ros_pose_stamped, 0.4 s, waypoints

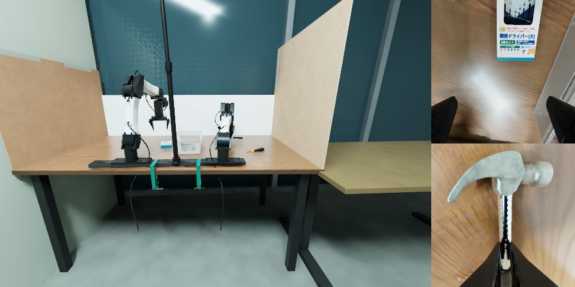R 572 -348 33, 27 -11 -96, 91 -31 29, 10. L 331 180 151, 6 1 -100, 24 -97 0, 91. Camera -893 -193 369, 97 -2 -26, -2 -100 0
right_pose: {position: {x: 0.5718, y: -0.3481, z: 0.0331}, orientation: {x: 0.807, y: 0.573, z: 0.078, w: 0.121}}
right_gripper: {position: 0.0101}
left_pose: {position: {x: 0.3308, y: 0.1802, z: 0.1509}, orientation: {x: -0.992, y: -0.121, z: -0.031, w: 0.004}}
left_gripper: {position: 0.0911}

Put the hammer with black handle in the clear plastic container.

right_pose: {position: {x: 0.5793, y: -0.3502, z: 0.0653}, orientation: {x: 0.803, y: 0.569, z: 0.101, w: 0.146}}
right_gripper: {position: 0.0000}
left_gripper: {position: 0.0924}
